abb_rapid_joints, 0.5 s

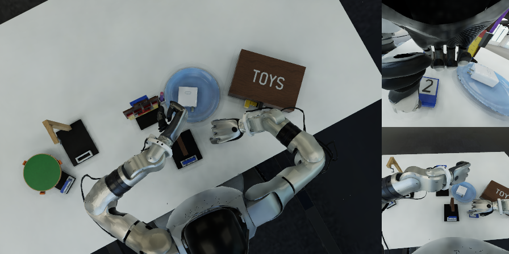R joints -20 -69 42 -3 -72 -48 -20, 203 -146 31, 0 3 -100, -18 -98 -3, 65, tips -12 -53 139, -14 -133 135, 5 -76 88, 19 -80 86, 30 -85 75. L joints -62 44 -52 -24 80 -27 -30, 330 -17 219, 87 10 -48, 5 -99 -11, 21, tips -1 79 134, -4 114 133, 7 79 84, 22 81 85, 36 82 77. Camera 183 -22 1339, 6 -3 -100, -40 -92 0
T_ROB_R: MoveAbsJ [-19.6,-69.3,42.2,-3.0,-72.0,-48.1,-19.8], vmax, fine, tool0;
T_ROB_R: g_MoveTo 65.0;
T_ROB_R: Set_thumb [-12.1,-52.9,139.3];
T_ROB_R: Set_index [-13.7,-133.4,134.8];
T_ROB_R: Set_middle [5.1,-76.0,87.5];
T_ROB_R: Set_ring [19.2,-79.6,85.6];
T_ROB_R: Set_little [30.3,-84.8,75.2];
T_ROB_L: MoveAbsJ [-62.2,43.7,-51.6,-24.1,79.7,-26.6,-30.2], vmax, fine, tool0;
T_ROB_L: g_MoveTo 21.0;
T_ROB_L: Set_thumb [-1.2,79.1,133.6];
T_ROB_L: Set_index [-3.5,113.5,133.4];
T_ROB_L: Set_middle [6.7,78.7,84.5];
T_ROB_L: Set_ring [21.6,81.0,84.6];
T_ROB_L: Set_little [35.6,81.9,77.0];

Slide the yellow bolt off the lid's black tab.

T_ROB_R: MoveAbsJ [-0.7,-81.8,32.0,-12.9,-62.2,-31.3,-29.3], vmax, fine, tool0;
T_ROB_R: g_MoveTo 73.9;
T_ROB_R: Set_thumb [-12.7,-51.3,139.3];
T_ROB_R: Set_index [-14.7,-135.9,134.2];
T_ROB_R: Set_middle [5.1,-75.9,87.7];
T_ROB_R: Set_little [30.3,-84.9,75.1];
T_ROB_L: g_MoveTo 24.4;
T_ROB_L: Set_thumb [-1.1,79.7,133.4];
T_ROB_L: Set_index [-3.4,112.8,133.3];
T_ROB_L: Set_little [35.6,81.9,76.9];
